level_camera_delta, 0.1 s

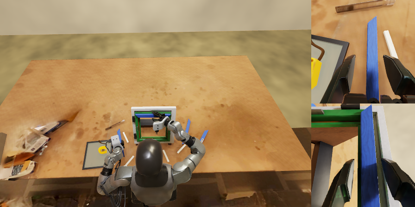R -12 787 420, -75 32 58, 2 -87 50, 41. L -266 989 316, -22 68 69, 95 0 30, 45. Camera 1034, 0 84 55, 100 0 0

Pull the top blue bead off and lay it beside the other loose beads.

R500499500501500500499 L502495502503501499499
